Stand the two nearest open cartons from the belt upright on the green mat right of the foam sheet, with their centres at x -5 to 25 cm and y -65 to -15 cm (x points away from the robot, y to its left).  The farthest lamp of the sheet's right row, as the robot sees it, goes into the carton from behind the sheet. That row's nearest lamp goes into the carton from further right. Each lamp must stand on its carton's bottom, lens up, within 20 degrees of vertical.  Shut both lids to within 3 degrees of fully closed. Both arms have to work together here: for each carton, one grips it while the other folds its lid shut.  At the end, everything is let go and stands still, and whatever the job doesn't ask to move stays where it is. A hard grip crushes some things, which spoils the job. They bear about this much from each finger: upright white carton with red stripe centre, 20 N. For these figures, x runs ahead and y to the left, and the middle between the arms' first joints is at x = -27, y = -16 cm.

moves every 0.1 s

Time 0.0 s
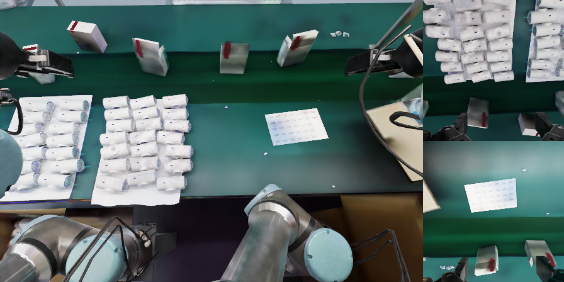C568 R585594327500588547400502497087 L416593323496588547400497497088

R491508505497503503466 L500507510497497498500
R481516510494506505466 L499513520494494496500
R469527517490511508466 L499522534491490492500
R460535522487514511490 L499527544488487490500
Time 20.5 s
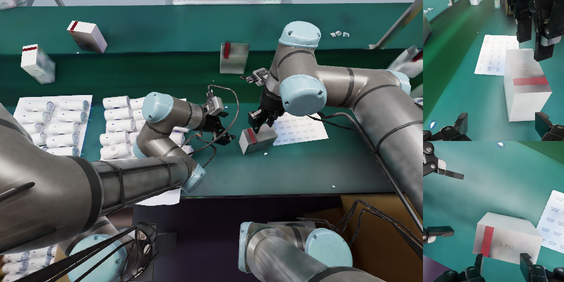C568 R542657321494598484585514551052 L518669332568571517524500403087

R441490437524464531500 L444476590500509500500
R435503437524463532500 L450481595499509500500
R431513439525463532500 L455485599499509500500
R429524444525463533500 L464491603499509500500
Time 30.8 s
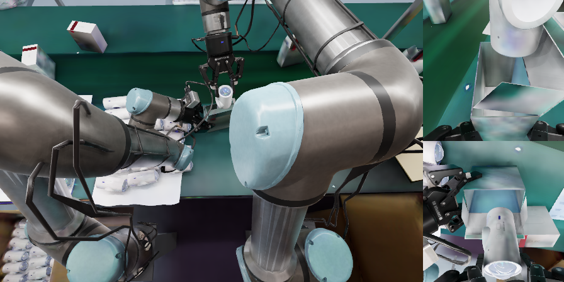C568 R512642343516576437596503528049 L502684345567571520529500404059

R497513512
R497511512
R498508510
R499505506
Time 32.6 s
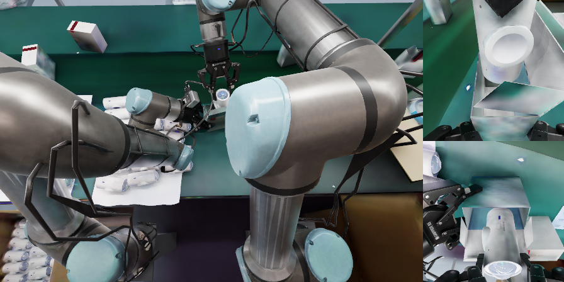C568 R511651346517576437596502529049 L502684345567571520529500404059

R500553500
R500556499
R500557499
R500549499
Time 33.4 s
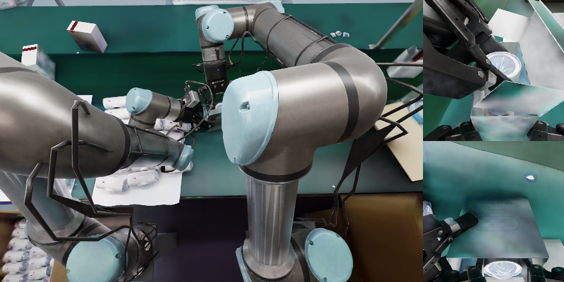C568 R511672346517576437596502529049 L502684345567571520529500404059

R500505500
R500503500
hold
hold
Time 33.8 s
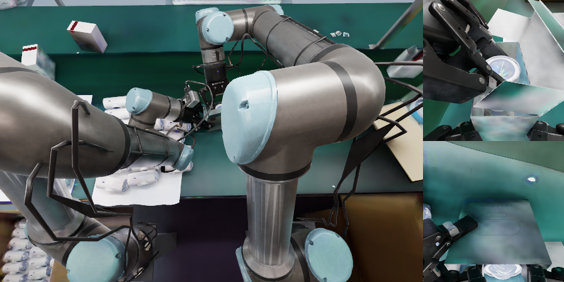C568 R511673346517576437596502529049 L502684345567571520529500404059

hold
hold
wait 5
R500499501501500500514
R500499500501500500506
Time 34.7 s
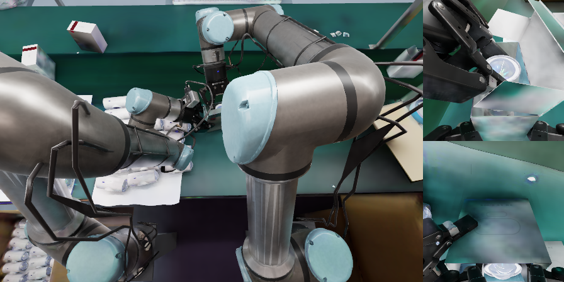C568 R511673346517576437596502528049 L502684345567571520529500404059

R499491504501500500506
R498484507501500500506
R499465509504500501469
R499448511508500502468
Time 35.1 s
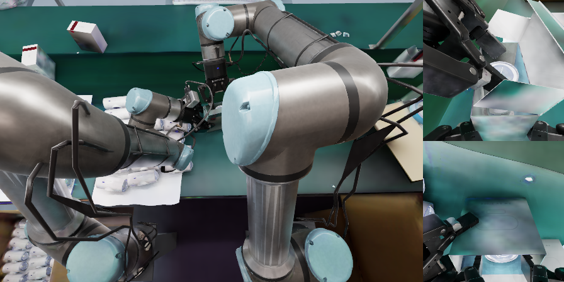C568 R510669348516577438596502529054 L502684345567571520529500404059

R503433502516500503469
R507422493522501505490
R514437467526501506483
R519455443528501506500
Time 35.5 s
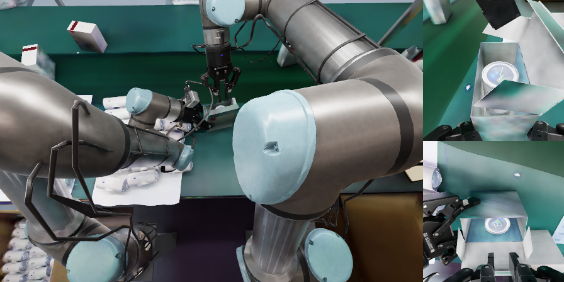C568 R512652346513587452596501528023 L502684345567571520529500404059

R519485438524501505500
R517508440520500504500
R512524457513500503500
R508533472508500502500
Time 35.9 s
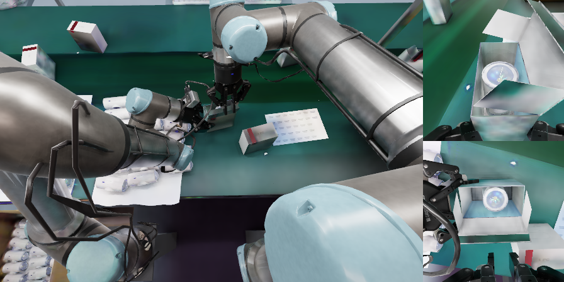C568 R516651333509594468596500528023 L502684345567571520529500404059

R504527484504500501500
R502520492
R501512496
R500507498
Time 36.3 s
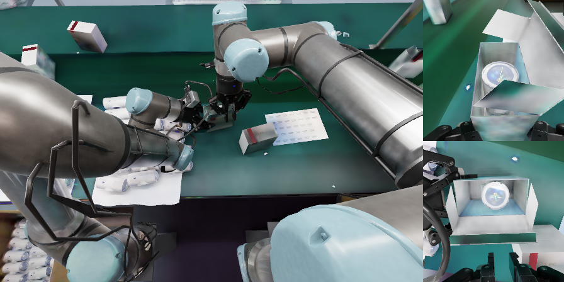C568 R517656330508595470596500528023 L502684345567571520529500404059

R500504499
R500502499
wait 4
R498500508
R496500515
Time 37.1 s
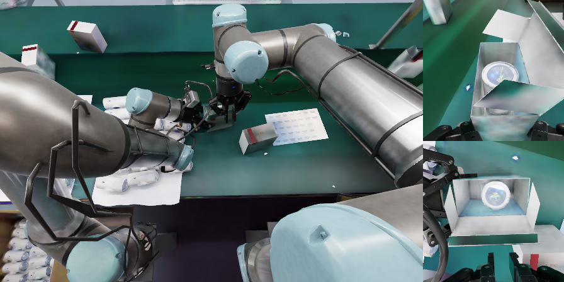C568 R517657330508595470596500528023 L502684345567571520529500404059

R493500529500499500500
R490499539
R488503545500498500500
R486507548
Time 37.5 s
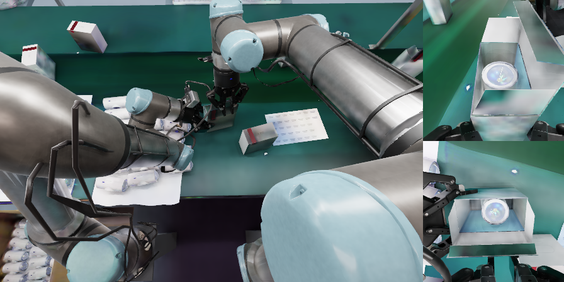C568 R515657338508595470596501529023 L502684345567571520529500404059

R487515545
R488521540
R491525531
R493526523
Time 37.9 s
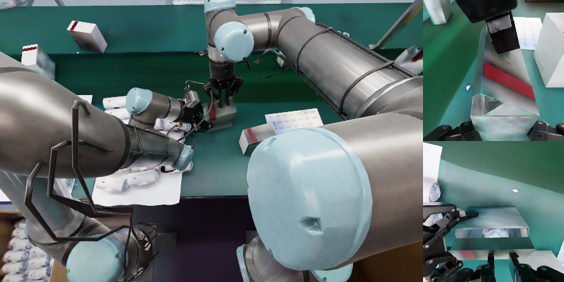C568 R512662348509595470596501529023 L502684345567571520529500404059

R496522514
R497518508
R498511504
R499507502
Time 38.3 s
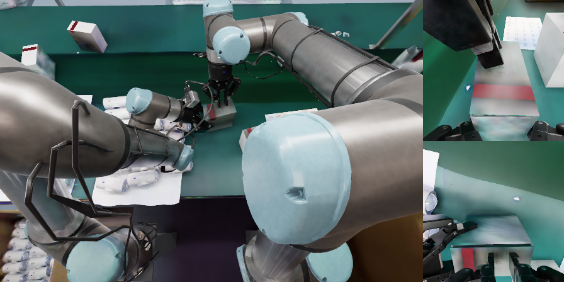C568 R511666350509595470596501530023 L502684345567571520529500404059

R499504501
hold
hold
hold
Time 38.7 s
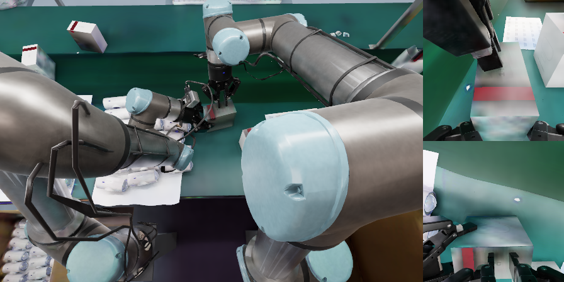C568 R511667351509595470595500530023 L502684345567571520529500404059

hold
hold
hold
R500501500
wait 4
R500492499 L500500500500500500529
R500483499 L500500500500500500529
R502463501500500500540 L494493498500500500529
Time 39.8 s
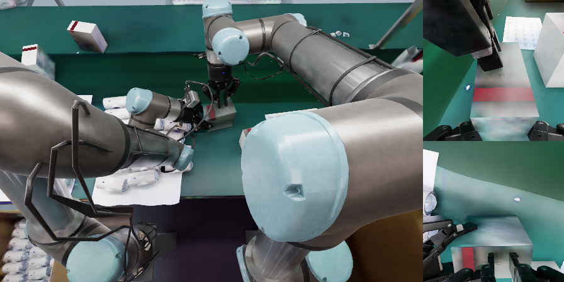C568 R511666350509595470595500530023 L502684345567571520529500404067

R504444504500500500540 L487487496500500500528
R509432510501500500540 L473470492500500500512
R515425515501500500540 L461456489
R516432516501500500540 L457441490
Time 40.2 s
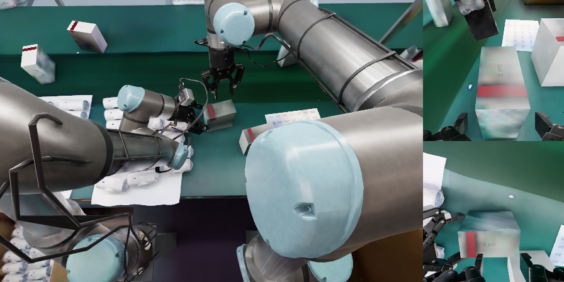C568 R512652352509595470595500530058 L497678344568571520529500404087

R516442515500500500536 L457430491
R512459511500500500524 L465435494
R508474507500500500524 L473442495
R505485504500500500512 L482459498
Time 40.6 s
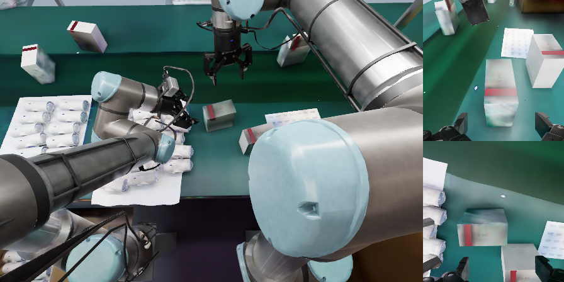C568 R515642355509595470595500530086 L488663342567571520529500404087

R503492502 L489474499
R503495501 L494486500
R502497500 L497493500
R502497500 L499496500
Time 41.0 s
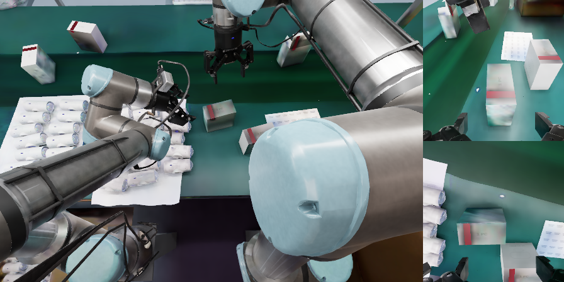C568 R516640356509595470595500530087 L486658342568571520529500404087

R501498500
hold
hold
hold
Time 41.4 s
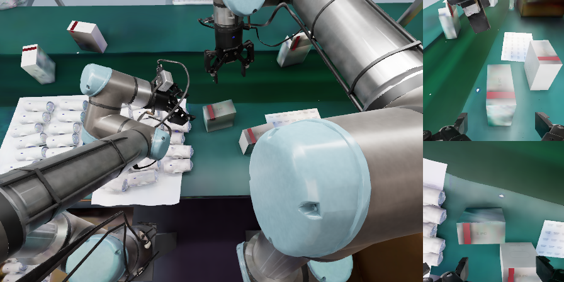C568 R516640356509595470595500530087 L486657342568571520529500404087

hold
hold
hold
hold
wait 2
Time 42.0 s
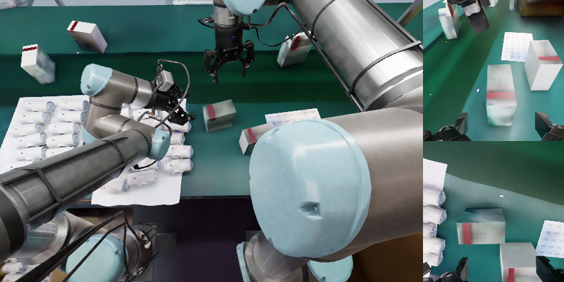C568 R516640356509595470595500530087 L486657342568571520529500404087

hold
hold
hold
hold
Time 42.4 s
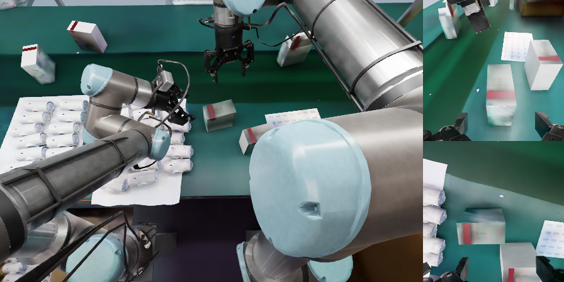C568 R516640356509595470595500530087 L486658342567571520529500404087

hold
hold
hold
hold
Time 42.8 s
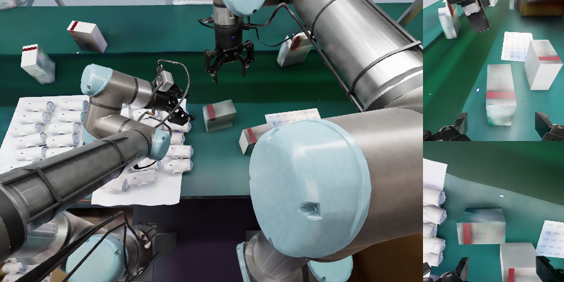C568 R516640356509595470595500530087 L486658342567571520529500404087

hold
hold
hold
hold
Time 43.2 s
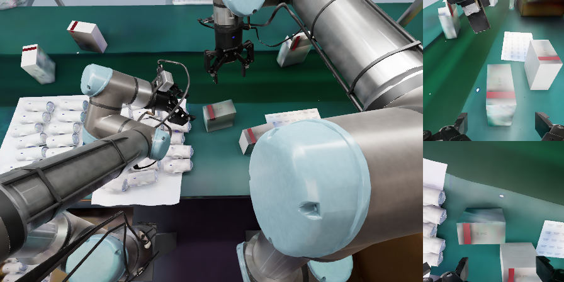C568 R516640356509595470595500530087 L486658342567571520529500404087

done
